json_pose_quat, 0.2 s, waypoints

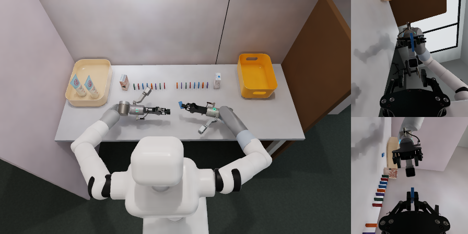R 479 -107 140, 23 97 7, -14 -3 99, 6. L 455 -13 129, -11 -99 -1, -26 2 96, 36. Camera -193 -46 1184, 50 -1 -87, -3 -100 -1
{"right": {"position": [0.479, -0.107, 0.140], "rotation": [0.133, 0.035, 0.682, 0.718], "gripper": 0.006}, "left": {"position": [0.455, -0.013, 0.129], "rotation": [0.703, 0.697, -0.131, 0.057], "gripper": 0.036}}

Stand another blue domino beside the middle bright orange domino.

{"right": {"position": [0.497, -0.109, 0.137], "rotation": [0.127, 0.113, 0.659, 0.732], "gripper": 0.000}, "left": {"position": [0.454, 0.016, 0.129], "rotation": [0.689, 0.708, -0.136, 0.071], "gripper": 0.060}}
